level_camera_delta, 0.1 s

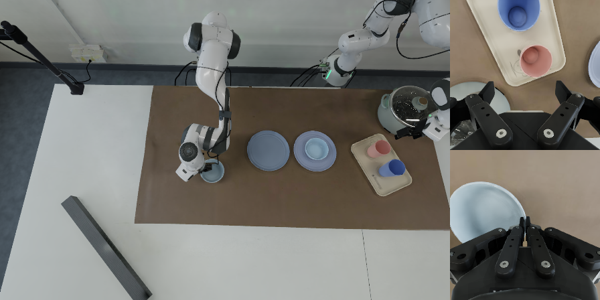R -123 1214 271, 3 100 1, -100 3 -4, 5. L 829 1092 402, -10 100 0, -99 -10 -5, 88. Camera 1300, 0 95 30, 100 0 0

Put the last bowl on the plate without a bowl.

R500499499499500500495 L500500500
